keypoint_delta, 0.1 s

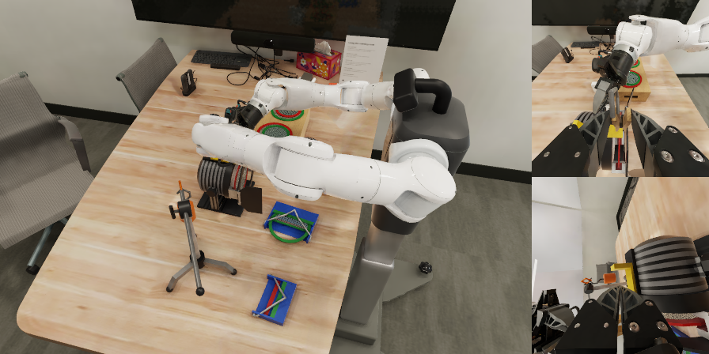R -130 805 955, -61 34 -72, 21 94 26, 0. L -88 741 907, 22 63 75, 96 -1 -27, 26. Camera 1042, 0 71 70, 100 0 0

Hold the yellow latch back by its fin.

R494501499499500502500500502 L495501502477501506526500493
